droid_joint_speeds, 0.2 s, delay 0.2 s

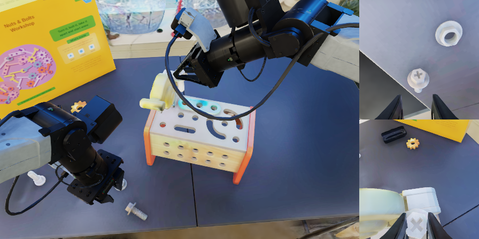R joints 44 119 121 -45 -15 -8, 379 18 265, 34 67 -66, 86 -50 -6, 21. L joints -38 94 66 -62 14 -92, 200 194 86, -15 -19 -97, 81 -58 -1, 28. Camera 15 71 631, 55 -8 -83, -12 -99 1

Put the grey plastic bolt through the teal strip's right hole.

[0.00, 0.01, 0.01, 0.00, 0.00, 0.00, 0.92, -0.09, 0.09, -0.22, 0.33, -0.01, -0.06, 0.70]
